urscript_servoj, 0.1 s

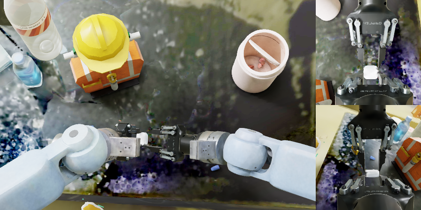R joints -21 35 -44 111 25 -21 -13, 423 -8 117, 38 67 -63, 92 -23 31, 34. L joints -2 -45 54 -109 -6 40 44, 429 16 118, 21 -39 -90, -92 22 -31, 34. Camera 160 19 1231, 30 -6 -95, -19 -98 0
servoj([-0.3589, 0.6103, -0.7668, 1.9445, 0.4335, -0.3584, -0.2246]) # right
rq_move(170) # right
servoj([-0.0304, -0.7938, 0.9380, -1.9041, -0.0972, 0.6916, 0.7757]) # left
rq_move(170) # left

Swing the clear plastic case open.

servoj([-0.3797, 0.5982, -0.7637, 1.9162, 0.4406, -0.2653, -0.2261]) # right
rq_move(255) # right
servoj([-0.0026, -0.7461, 0.9042, -1.8681, -0.1484, 0.5396, 0.7747]) # left
rq_move(184) # left
